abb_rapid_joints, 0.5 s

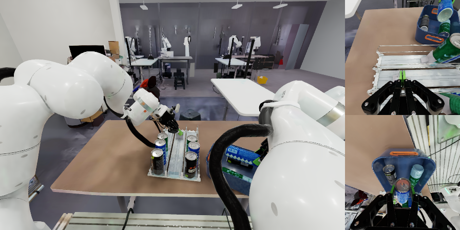R joints -53 -81 42 -169 68 84 74, 292 -328 132, 21 38 -90, -88 48 0, 52. L joints -43 25 18 -106 -67 125 113, 551 -16 69, -8 -70 -71, -99 11 0, 1. Camera -155 7 569, 88 3 -47, 3 -100 -1
T_ROB_R: MoveAbsJ [-53.4,-80.9,42.0,-169.4,67.6,83.7,73.6], vmax, fine, tool0;
T_ROB_R: g_MoveTo 52.3;
T_ROB_L: MoveAbsJ [-42.7,25.4,17.6,-106.0,-66.8,125.0,112.9], vmax, fine, tool0;
T_ROB_L: g_MoveTo 0.6;

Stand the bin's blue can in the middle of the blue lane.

T_ROB_R: MoveAbsJ [-48.1,-85.7,42.3,-166.0,65.4,84.8,74.0], vmax, fine, tool0;
T_ROB_R: g_MoveTo 12.0;
T_ROB_L: MoveAbsJ [-42.5,25.4,17.4,-106.0,-66.8,125.1,112.9], vmax, fine, tool0;
T_ROB_L: g_MoveTo 0.0;
